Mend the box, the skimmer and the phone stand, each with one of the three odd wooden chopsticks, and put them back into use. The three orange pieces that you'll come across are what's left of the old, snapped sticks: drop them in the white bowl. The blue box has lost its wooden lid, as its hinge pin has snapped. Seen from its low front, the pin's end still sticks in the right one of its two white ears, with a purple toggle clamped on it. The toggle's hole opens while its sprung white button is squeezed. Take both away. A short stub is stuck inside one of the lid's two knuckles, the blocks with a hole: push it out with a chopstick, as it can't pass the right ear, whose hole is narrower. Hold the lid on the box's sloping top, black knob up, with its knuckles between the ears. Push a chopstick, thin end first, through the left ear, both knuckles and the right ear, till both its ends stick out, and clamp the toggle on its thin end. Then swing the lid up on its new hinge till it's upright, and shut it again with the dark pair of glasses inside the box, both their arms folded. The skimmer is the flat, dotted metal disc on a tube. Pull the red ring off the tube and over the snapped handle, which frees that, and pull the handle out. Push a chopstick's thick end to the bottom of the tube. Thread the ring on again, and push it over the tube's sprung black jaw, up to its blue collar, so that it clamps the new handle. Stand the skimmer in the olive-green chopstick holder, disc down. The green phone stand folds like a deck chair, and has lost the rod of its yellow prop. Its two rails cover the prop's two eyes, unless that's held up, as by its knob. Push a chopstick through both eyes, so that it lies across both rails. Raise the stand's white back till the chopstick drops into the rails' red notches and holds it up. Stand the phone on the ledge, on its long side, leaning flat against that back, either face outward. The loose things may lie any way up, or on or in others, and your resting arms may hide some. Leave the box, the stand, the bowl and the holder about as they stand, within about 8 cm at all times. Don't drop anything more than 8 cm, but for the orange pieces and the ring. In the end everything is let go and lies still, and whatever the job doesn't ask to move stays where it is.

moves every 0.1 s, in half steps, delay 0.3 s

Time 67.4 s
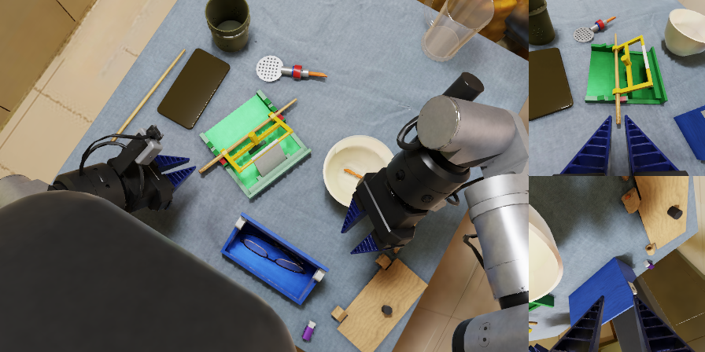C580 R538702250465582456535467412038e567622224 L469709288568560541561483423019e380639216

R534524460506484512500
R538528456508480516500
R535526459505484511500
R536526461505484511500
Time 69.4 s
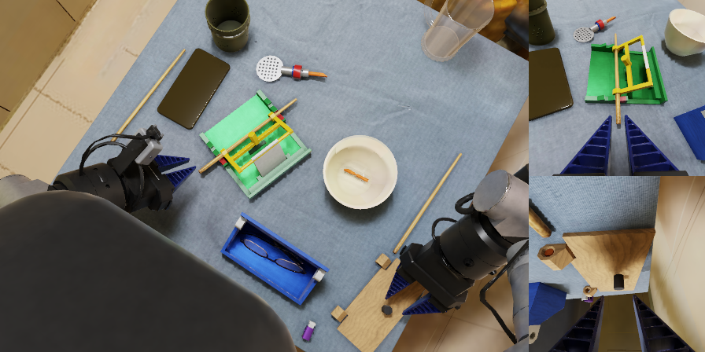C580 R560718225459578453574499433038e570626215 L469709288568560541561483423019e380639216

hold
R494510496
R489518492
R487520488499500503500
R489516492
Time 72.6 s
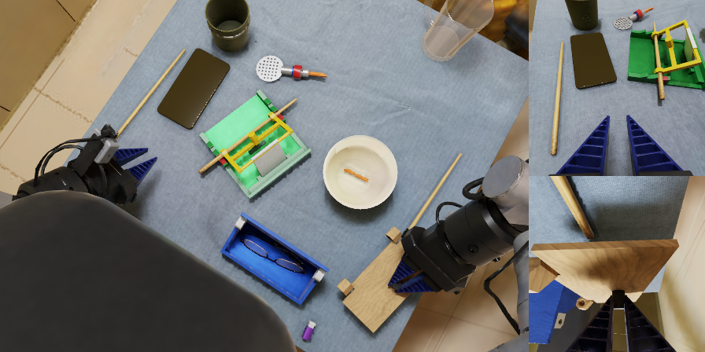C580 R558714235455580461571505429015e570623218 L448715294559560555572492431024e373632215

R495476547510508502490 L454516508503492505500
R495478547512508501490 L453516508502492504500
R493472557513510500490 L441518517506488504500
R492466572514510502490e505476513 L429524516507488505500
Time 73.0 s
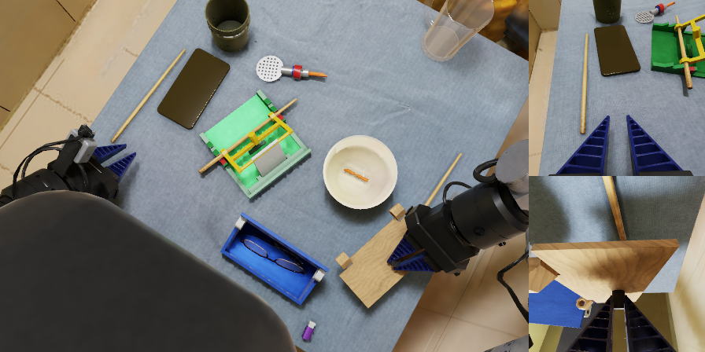C580 R556709246451582470566512425015e571620219 L437718297553559561577496437024e371629216

R495476547510506502490e503480514 L454516510504492503500
R498480544509508500490 L483508502
R494476555512512501490
R490468573516512501490
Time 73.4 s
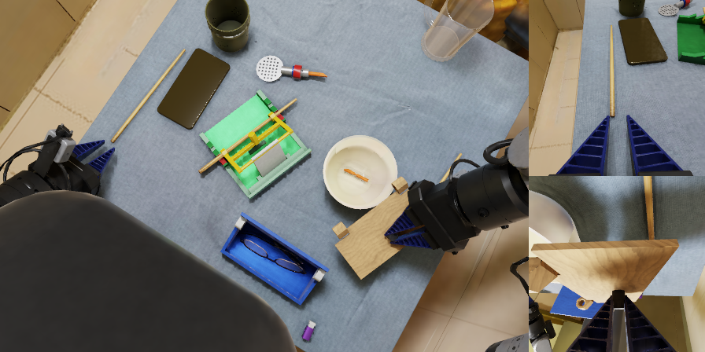C580 R554703257449584481560519423015e571618221 L425722300547557567582500443024e369628217

R493476548512506501490
R495478547510508502490
R492474560513512503490
R490468573516512501490
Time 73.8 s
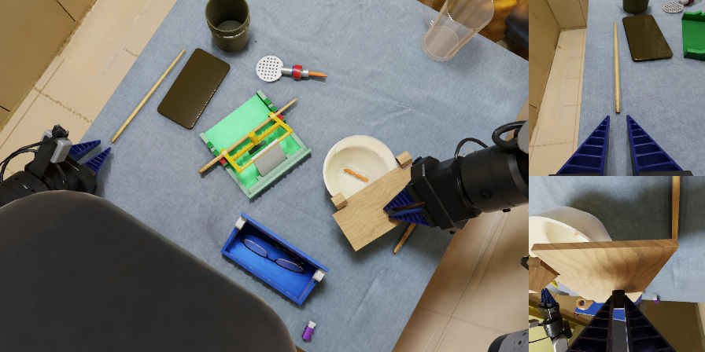C580 R553699268447584492554526420015e571615223 L425722300547557567582500443024e369628218

R495478547512508501490
R491480549513508503490
R491476561513512503490
R489470571514514502490
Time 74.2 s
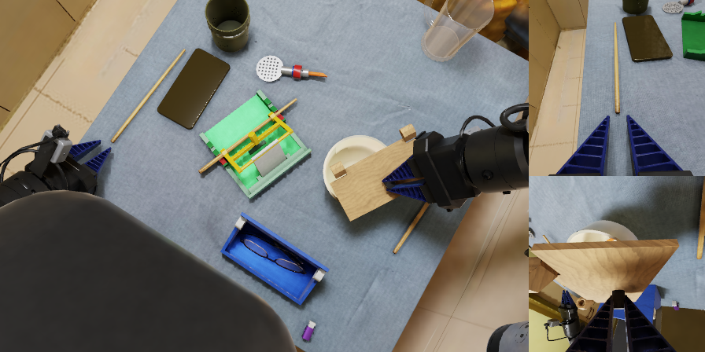C580 R551694280446584504547534419015e571614224 L425722300547557567582500443024e369628218

R494478550512508501490
R492480547512508501490
R492478563514512502490
R490472568517512503490
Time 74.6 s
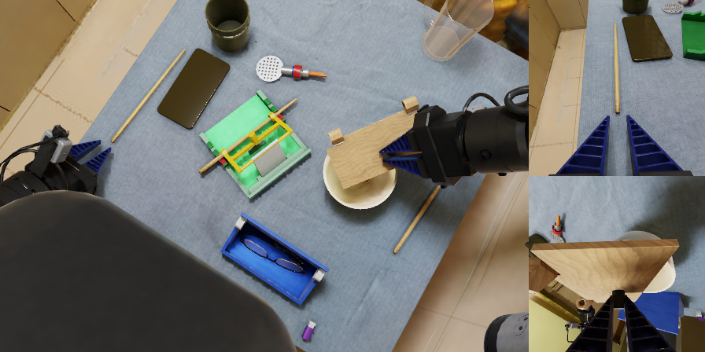C580 R550691290445583514541541418015e570613226 L425722300547557567582500443024e369628218

R493480548513510503490
R495484539510508502490
R492486538510508502490
R491486536510506502490
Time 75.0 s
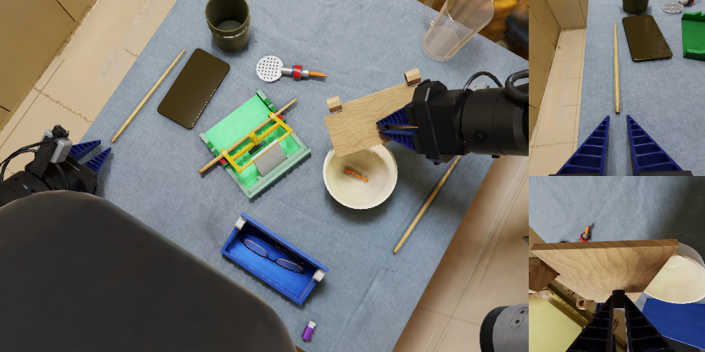C580 R548687302446580527533550420015e569613227 L425722300547557567582500443024e369628218

R494488528507506501490
R496490522505504502490
R498492519504502500490e495508503
R499492516504504500490
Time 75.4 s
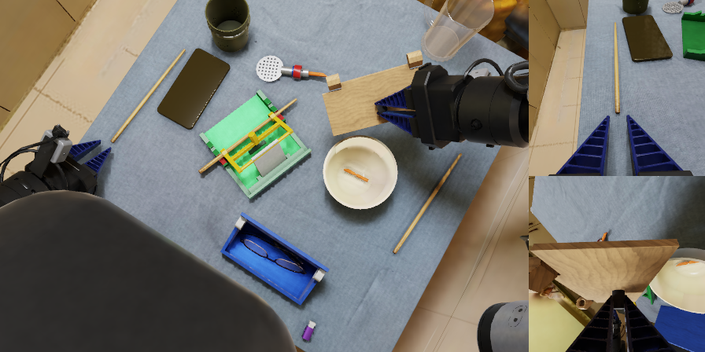C580 R547685309447578534529554421015e569614228 L425722300547557567582500443024e369628218

R497492513
R498494510
R499494512503502501490
R499492512
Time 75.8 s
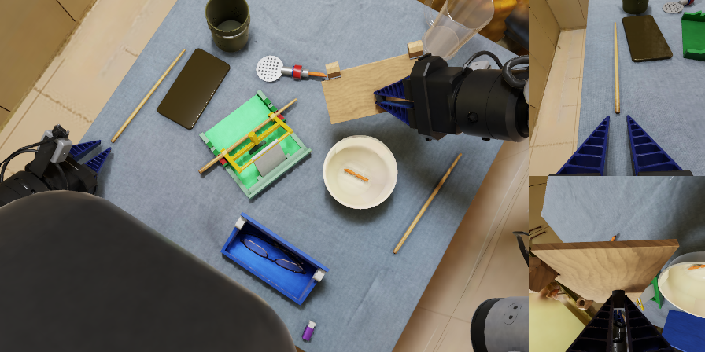C580 R546684311447577537527556422015e568614228 L425722300547557567582500443024e369628218

R498494510503502501490
R499496507
R500496504
hold
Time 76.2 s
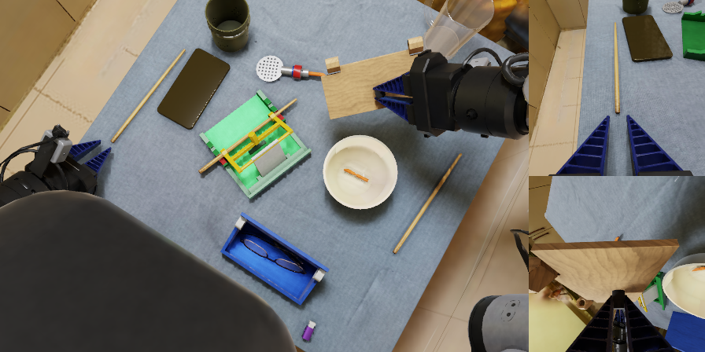C580 R546683313448576538526557422015e568615229 L425722300547557567582500443024e369628218

R501496502
R501496502
R501496502
hold
L505506511
L511512517
L512512519
L507510514
L506508512
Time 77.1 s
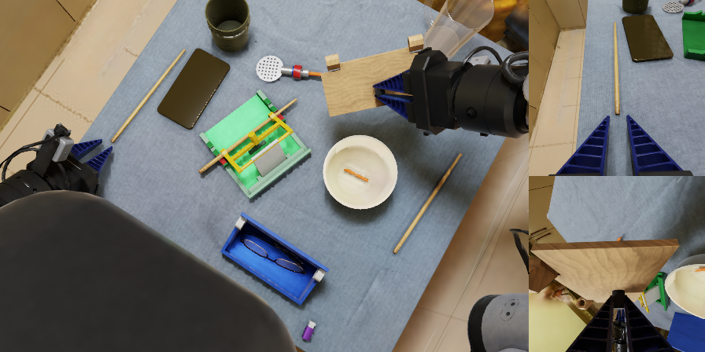C580 R546683314448576539526558422015e568615229 L426723302547557567582500443024e370630219

L505508509
L501504506
L501504506
L504506507
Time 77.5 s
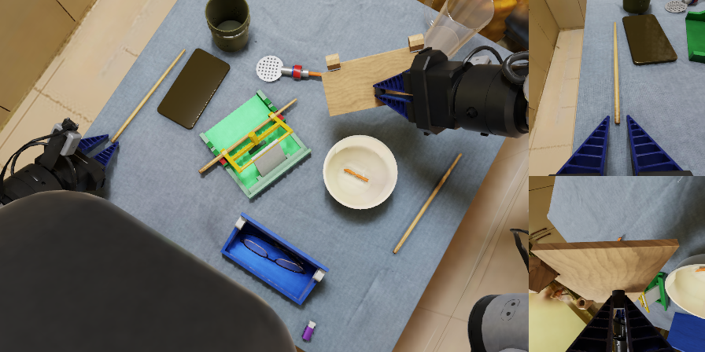C580 R546683314448576539526558422015e568615229 L428725304547557567582500443024e371633220

L504506507
L504506507
L502504504
L499502503498500501476
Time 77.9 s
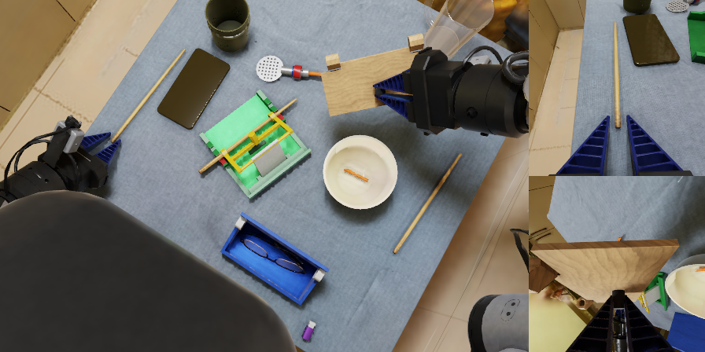C580 R546683314448576539526558422015e568615229 L429726305547557567582500443024e372634221

L498502501498500501476
L501498502500500500488
L501498502500500500494
L501498502500500500494
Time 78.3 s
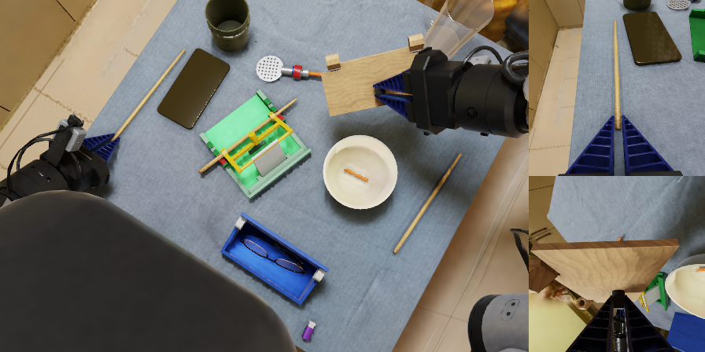C580 R546683314448576539526558422015e568615229 L429726306547558567582500443007e372634221

L500500500500500500494
hold
hold
hold
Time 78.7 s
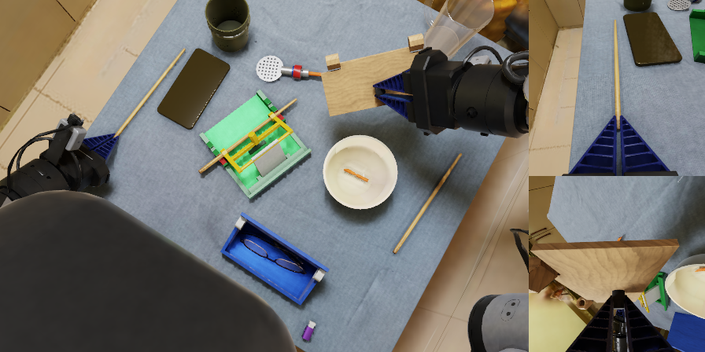C580 R546683314448576538527557422015e566617229 L429726306547558567582499443007e372635221

hold
Re489528497
Re472552498
R495498503e462560504
R496498500e460550509
R483510489497502508490
R472524476491500509490
R476528474489496505490
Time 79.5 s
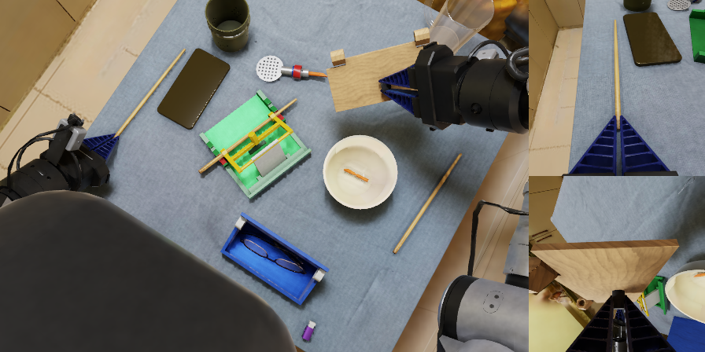C580 R549680317451576543527560425015e563622230 L429726306547558567582499443007e372635221

R485516483493498504490
R495508491
R501504497
hold
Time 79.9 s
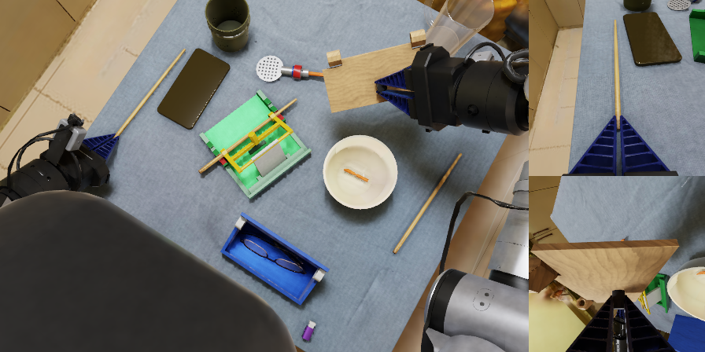C580 R546682314448576539526558423015e561624230 L429726306547558567582499443007e372635221

R501502497
hold
hold
hold
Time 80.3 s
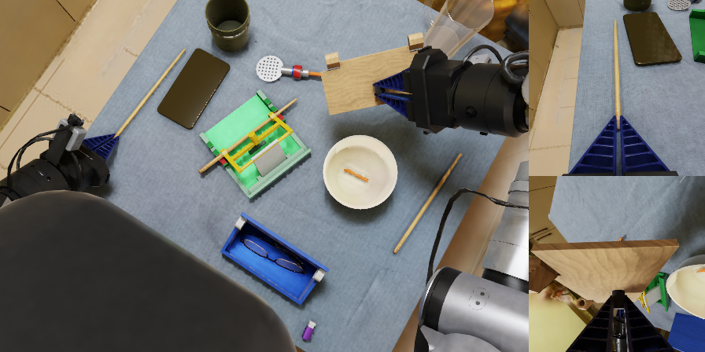C580 R546683314448576539526558423015e560625230 L429726306547558567582499443007e372635221

hold
R485514476494508501490 L501478502
R470526455488516504490 L503456501503502501494
R467530449488514504490 L504448503
R466526452488514504490 L514458502505510502494
